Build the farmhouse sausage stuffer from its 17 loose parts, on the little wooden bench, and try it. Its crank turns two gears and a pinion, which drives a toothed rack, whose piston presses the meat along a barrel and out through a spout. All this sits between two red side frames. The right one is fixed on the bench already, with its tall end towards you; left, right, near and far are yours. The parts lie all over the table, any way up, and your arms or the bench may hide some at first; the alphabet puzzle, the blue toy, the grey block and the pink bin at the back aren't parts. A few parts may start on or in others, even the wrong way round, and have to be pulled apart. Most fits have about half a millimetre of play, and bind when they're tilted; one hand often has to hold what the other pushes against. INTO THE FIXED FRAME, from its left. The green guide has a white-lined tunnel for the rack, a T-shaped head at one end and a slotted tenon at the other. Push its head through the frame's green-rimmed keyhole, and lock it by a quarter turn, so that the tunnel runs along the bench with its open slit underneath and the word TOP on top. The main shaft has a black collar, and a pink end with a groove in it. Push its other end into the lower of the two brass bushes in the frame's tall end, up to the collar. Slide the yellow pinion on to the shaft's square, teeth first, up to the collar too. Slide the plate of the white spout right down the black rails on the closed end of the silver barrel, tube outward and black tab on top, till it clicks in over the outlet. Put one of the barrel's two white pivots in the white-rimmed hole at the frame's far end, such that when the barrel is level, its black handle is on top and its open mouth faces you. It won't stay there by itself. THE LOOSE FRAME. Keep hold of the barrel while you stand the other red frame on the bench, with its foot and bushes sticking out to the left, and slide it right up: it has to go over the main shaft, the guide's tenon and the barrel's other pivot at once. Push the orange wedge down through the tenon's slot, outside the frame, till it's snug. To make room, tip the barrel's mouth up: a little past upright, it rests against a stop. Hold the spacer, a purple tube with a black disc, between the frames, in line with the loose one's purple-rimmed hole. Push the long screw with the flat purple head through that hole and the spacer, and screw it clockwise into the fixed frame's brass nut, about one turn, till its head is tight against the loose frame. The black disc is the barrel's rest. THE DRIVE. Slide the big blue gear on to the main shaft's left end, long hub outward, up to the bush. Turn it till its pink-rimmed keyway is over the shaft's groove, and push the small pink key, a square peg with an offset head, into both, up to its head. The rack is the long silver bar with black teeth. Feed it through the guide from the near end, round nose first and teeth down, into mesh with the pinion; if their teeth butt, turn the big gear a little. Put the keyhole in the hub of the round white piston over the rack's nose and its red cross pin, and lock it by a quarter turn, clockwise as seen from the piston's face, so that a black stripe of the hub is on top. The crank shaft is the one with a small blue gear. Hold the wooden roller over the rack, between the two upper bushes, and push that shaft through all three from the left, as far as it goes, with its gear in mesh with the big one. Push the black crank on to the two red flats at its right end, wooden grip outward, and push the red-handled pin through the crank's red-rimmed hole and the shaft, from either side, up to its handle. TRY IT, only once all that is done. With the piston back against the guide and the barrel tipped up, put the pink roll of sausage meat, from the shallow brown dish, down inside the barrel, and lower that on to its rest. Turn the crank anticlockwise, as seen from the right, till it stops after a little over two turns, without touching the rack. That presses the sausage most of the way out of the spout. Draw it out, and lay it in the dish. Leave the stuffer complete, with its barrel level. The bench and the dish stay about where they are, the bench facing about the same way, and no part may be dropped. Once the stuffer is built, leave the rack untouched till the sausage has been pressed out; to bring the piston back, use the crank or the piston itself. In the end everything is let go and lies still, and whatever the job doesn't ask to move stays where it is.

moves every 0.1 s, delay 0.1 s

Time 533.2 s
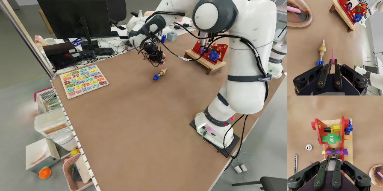C550 R667616515506600496413503450025e778515516 L550631441568573493563436456015e568522364

L535489518492501493490
L541488520491501491490
L532489519493501493490
L533489521493501492490
L535488522493501492490
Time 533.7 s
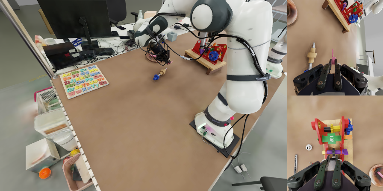C550 R667616515506600496413503450025e778515516 L564631443573566484556428459015e569523368

L539486524492501490490
L530487523494500493490
L530487524494501492490
L533486524493501492490
L538485526492501491490
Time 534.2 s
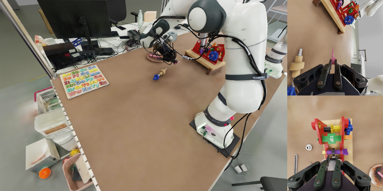C550 R667616515506600496413503450025e778515516 L579631445578558477548420464015e569526372

L529486525493501492490
L531487525493501492490
L533486526493501491490
L538486527492502490490
L529486525494501492490
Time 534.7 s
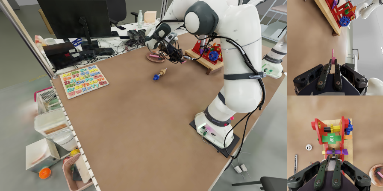C550 R667616515506600496413503450025e778515516 L593630448583548470539413470015e569530377

L530487526493502492490
L532486526493501492490
L537485527492502491490
L529486525493501492490
L531486526493502492490
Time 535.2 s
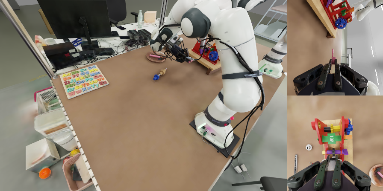C550 R667616515506600496413503450025e778515516 L608630451585537463530408477015e570535383

L533486526493502491490
L537486528492502490490
L529486526494501492490
L530487526493502492490
L532486527493502491490
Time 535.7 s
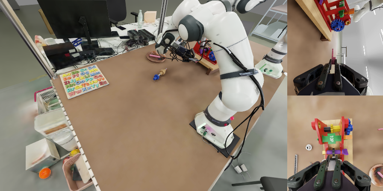C550 R667616515506600496413503450025e778515516 L622630454587526458521404484015e571542390

L537485528492502490490
L528486526494502492490
L528486527494502492490
L525485527494501493490
L524485528495501493490
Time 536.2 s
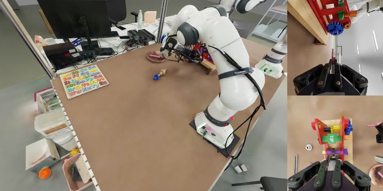C550 R667616515506600496413503450025e778515516 L636631457587515453513401491015e573549396

L518485526496500494490
L514485525497500495490
L510484525497500496490
L508484525498500497490
L507484524499500497490
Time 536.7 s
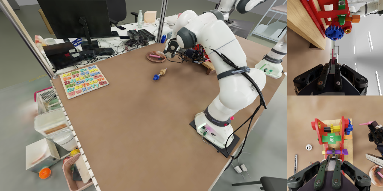C550 R667616515506600496413503450025e778515516 L645631460587509452508400495015e575554400

L504484522
L503484521
L502484522
L503484522
L504484523
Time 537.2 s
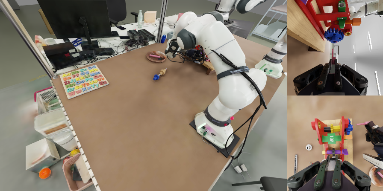C550 R667616515506600496413503450025e778515516 L648631462587509451507400495015e576556401

L503484521
L500484520
L498485519
L497485519
L497485518
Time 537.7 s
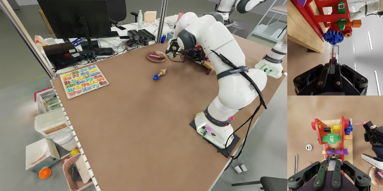C550 R667616515506600496413503450025e778515516 L649631463587508451507400495015e577557402

L497485518
L497484518
L497484518
L497484518
L497484518
L497484518
L496486516
L495490513
L495494510
L495496507
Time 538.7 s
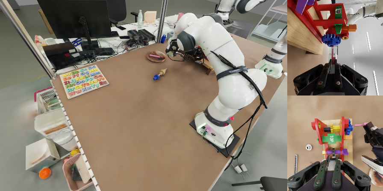C550 R667616515506600496413503450025e778515516 L650628466587507451506400497015e577559403

L496496506
L496496506
L496496506
L496496506
L496496506
L496496506
L496496505
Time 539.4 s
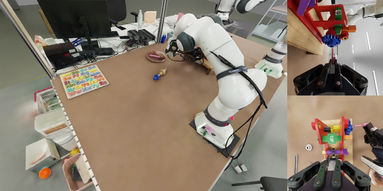C550 R667616515506600496413503450025e778515516 L649628467587507451506400497015e577559403

L497497503
L499499501
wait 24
L502500501501500501490
L504501502503500501490
L505502503505501502490
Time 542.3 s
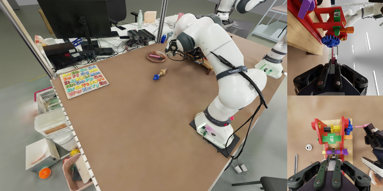C550 R667616515506600496413503450025e778515516 L649627468587506452505400496015e577560403

L506503504506501502490
L505505503506501503490
L503506502505501503490
L501507501505501503490
L500507501505501503490
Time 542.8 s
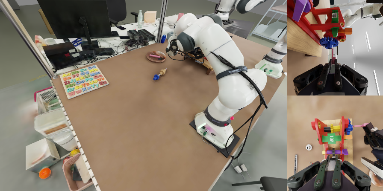C550 R667616515506600496413503450025e778515516 L650626468587507452505400495015e577559403

L500508501505501503490
L500507501505501503490
L500507501505501503490
L500507501505501503490
L500507501505501503490
L500507501505501503490
L500506500504501503490
L501504500503501502490
L500502499
L500502499
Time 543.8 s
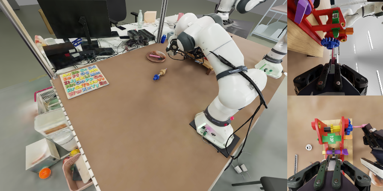C550 R667616515506600496413503450025e778515516 L651627469587509452506401491015e578559403

L499502499
L499502499
L499502499
hold
hold
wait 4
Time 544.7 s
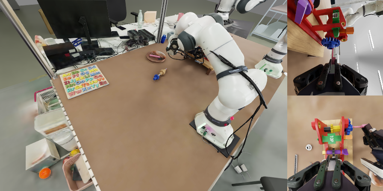C550 R667616515506600496413503450025e778515516 L650628469587511451507401490015e578558403

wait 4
L501499500502501503490
L500499500505501505490
L500500500505501505490
L500500499504501504490
L500500498502501503490
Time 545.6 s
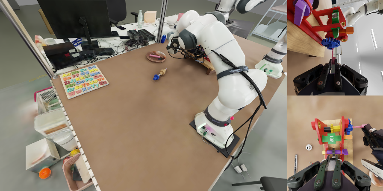C550 R667616515506600496413503450025e778515516 L650627469586515451510401487015e579557403

L500502498
L499503499
L499503499
L500503499
L500502500
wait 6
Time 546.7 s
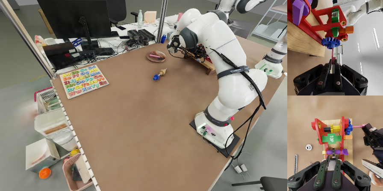C550 R667616515506600496413503450025e778515516 L650628468585517451512402485015e579555402

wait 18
L501500501
L502500501
L503500502
L504501503
L504501503
L505501503
L505501504
L505501504
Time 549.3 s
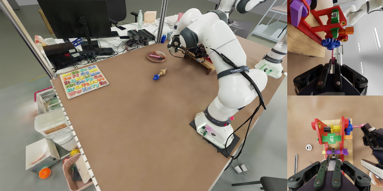C550 R667616515506600496413503450025e778515516 L651628469585518451512402484015e580555402

L504501503
L503501503
L503501502
L502500502
L502501502
L502501502
L502501502
L502501502
L502501502
L502501502
L502501502
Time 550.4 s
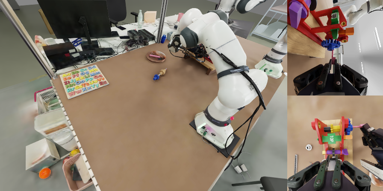C550 R667616515506600496413503450025e778515516 L652628469585519451512402484015e580555403

L501500502
hold
hold
hold
hold
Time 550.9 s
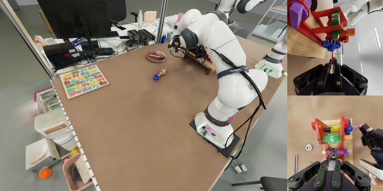C550 R667616515506600496413503450025e778515516 L653628470585518451512402485015e581556403

hold
hold
hold
hold
hold
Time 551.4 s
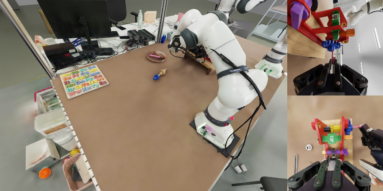C550 R667616515506600496413503450025e778515516 L653628470585518451512402485015e580556403

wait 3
L501499500499500498490
L502499500497499497490
L503499501496499496490
L505498502496498496490
L505498504496498496490
L506498504496498496490
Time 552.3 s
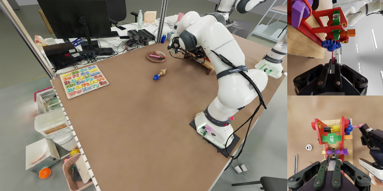C550 R667616515506600496413503450025e778515516 L653628470586514451510401489015e580558404

L506498505496498496490
L507498505496498496490
L505498504497499496490
L504498503498499497490
L504498503
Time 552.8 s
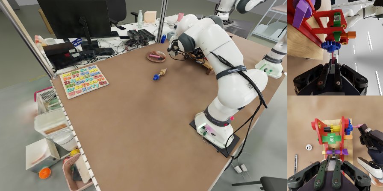C550 R667616515506600496413503450025e778515516 L654628470587508451506400493015e580561405

L504498503
L504498503
L504498503
L503498503
L503498503
L503498502
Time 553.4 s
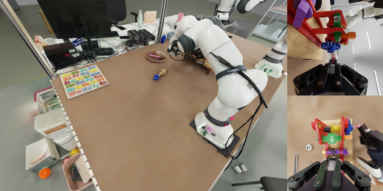C550 R667616515506600496413503450025e778515516 L654628471587507452505400495015e580562405

L502498502
L502498502
L502498501
L502499501
L502499501
L502499501
L502499501
L502498501
L502499501
L501499501
L501499501
L503499502
L504499503
L506499504
L507499505
L508499505
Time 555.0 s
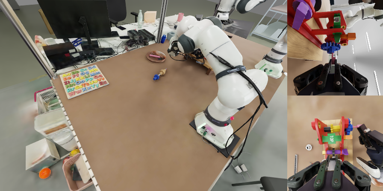C550 R667616515506600496413503450025e778515516 L655628471587506452504400495015e580563405

L508499505
L508499505
L508499506
L508499506
L508499506
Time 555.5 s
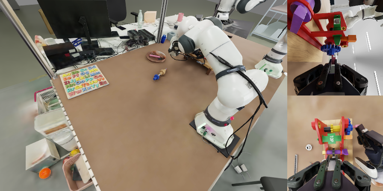C550 R667616515506600496413503450025e778515516 L657628472587507451505400495015e581564406

L508499506
L509499506
L507499505
L506499504
L503499502
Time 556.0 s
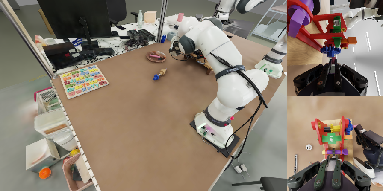C550 R667616515506600496413503450025e778515516 L659628473587507451505400494015e582565407

L500499501
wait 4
R505487507500500500521 L500499501500499500514
R509475514500500500521 L500499501500499500513
R513463520500500499519 L500499501500499500513
R512467515499500499510 L500500500500500501505
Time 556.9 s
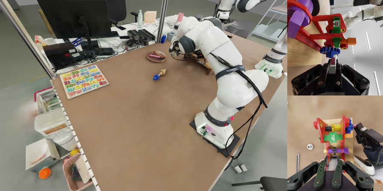C550 R668613518506600497413504451041e780514515 L659627474587506452504400495026e582565407

R513465514 L499502499
R514465515497498500500 L499502499
R516463518497498500500 L498502499
R513470514497498500500 L498502499
R514470516497498500500 L492502502
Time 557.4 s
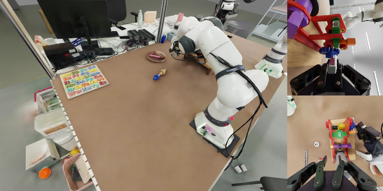C550 R673600526507600498412505453047e786510512 L659627474587506452504400495028e582565407

R516470518497498500500 L486501506
R518467522497498500500 L480501508
R514473518497498500500 L481502506
R516476521497498501500 L478503504
R518478524497499501500 L477503503
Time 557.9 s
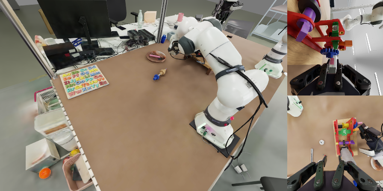C550 R679590534507600499411505455047e791507508 L656626477589507454504400494028e582566407

R522478530497499501500 L474504504500503501500
R519482524 L478505502500503501500
R520487525 L483507499500503502500
R523492527498498501500 L489508495500504502500
R526495532498499501500 L492507493500504502500
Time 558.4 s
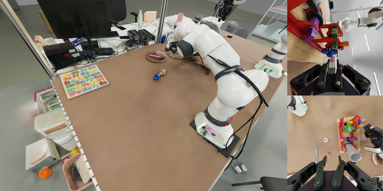C550 R685583544506600498410505456047e794505506 L651625481589505455503400494028e581570407

R523497526 L493507492500504503500
R524499527 L493507492500504503500
R525500528498499501500 L493506492500504503500
R527500532 L493506492500504503500
R522501525 L493506492500504503500
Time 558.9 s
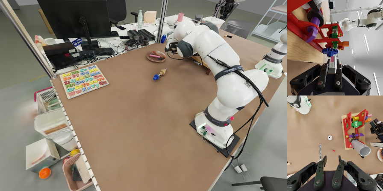C550 R694582557507600499409505458047e797504505 L651625481589505455503400495028e581570407

R522502526498499502500 L493506492500504503500
R522503527 L493506492500504503500
R525504532499499502500 L494506494500504502500
R519504526499499503500 L496505496501503501500
R517511526499499503500 L499504498
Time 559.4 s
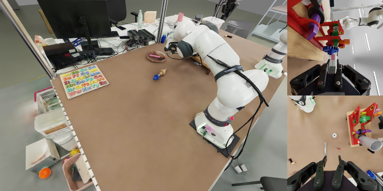C550 R704582569507600499409506460047e800504504 L649626479588506453504400495028e581571407

R517517527500499504500 L501503499
R519523531500499504500 L501503499
R514519524500498504500 L501502500
R512525521500498503500 L501502500
R510531519500498503500 L501502500
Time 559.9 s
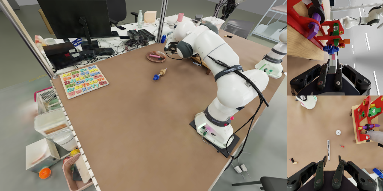C550 R712587579507600499408506462047e801503505 L649626479588506452504400495028e581571408

R511538520500498503500 L501503499
R509532517500498503500 L501503499
R507536517500498503500 L501502499
R505540517500498503500 L500502499
R506547518500497502500
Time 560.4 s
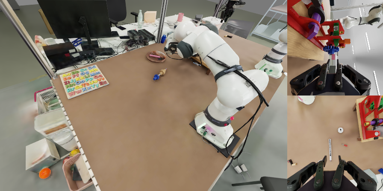C550 R717598584506600499407505464047e801503506 L649626479588506452504400495028e582571408

R504539515500497502500
R503541515500497502500
R502543515500497502500
R504548516501497502500
R502540513500497502500
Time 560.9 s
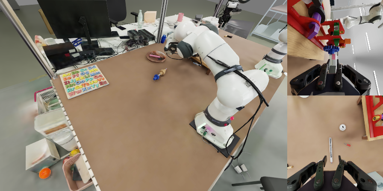C550 R721611588505600499406504465047e801505511 L649627479587507452505400495028e582572408

R502542513500497501500
R502544514501497501500
R502549515
R501541512
R501543512
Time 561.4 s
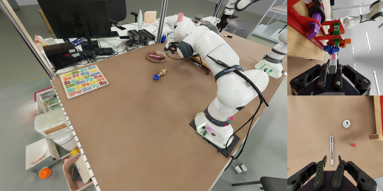C550 R724626592505600500407505463047e799507517 L649627479587507452505400494028e582572408

R501544513500500502500
R502547513
R501542511
R500539510
R498534509501500502500
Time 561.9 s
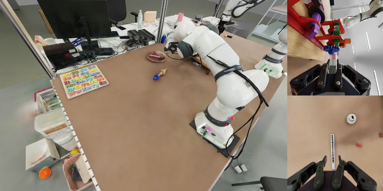C550 R727640595505600500407505464047e798510525 L649627479587507452504400494028e582572408

R498530509
R498527508
R498524506
R497521505
R496519504
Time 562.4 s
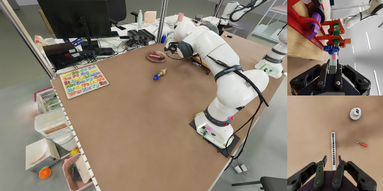C550 R728648597505600500407504464047e797513530 L649627479587507452504400494028e582572408

R496518504
R496518504
R496518504
R496516504
R495513503e500507512
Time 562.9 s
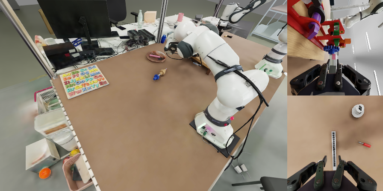C550 R729651598505600500407504464047e796514532 L649627479587507452504400494028e582572408

R495511502e501506511
R494509502
R493508502
R493508502
R493508501
